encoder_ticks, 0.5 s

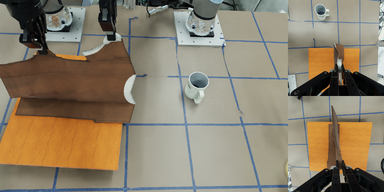R joints 90 -100 103 -101 -90 90, 459 -240 332, 12 -1 -99, -99 1 -12, 11. L joints -124 -103 -71 -89 98 -121, 460 -44 397, 17 5 -98, 98 -4 17, 11. Camera 869 5 799, -49 7 -87, 2 100 7
3070,916,3214,898,1024,3075,11,642,881,1236,1040,3163,676,11

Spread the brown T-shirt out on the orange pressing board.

3066,881,3268,896,1024,3059,0,622,904,1187,1039,3154,639,0
